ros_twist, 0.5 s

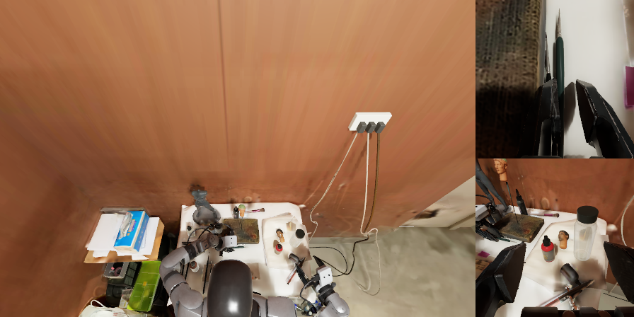R 171 -281 184, 90 37 -25, 37 -93 -6, 80. L 276 18 15, 5 -63 -77, -100 -2 -5, 18. Camera -54 -10 1087, 65 1 -76, 1 -100 0

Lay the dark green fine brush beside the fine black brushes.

right_twist: {linear: {x: 0.000, y: 0.000, z: 0.000}, angular: {x: 0.00, y: 0.00, z: 0.00}}
right_gripper: {position: 0.080}
left_twist: {linear: {x: -0.004, y: 0.002, z: -0.005}, angular: {x: 0.00, y: 0.04, z: 0.00}}
left_gripper: {position: 0.018}
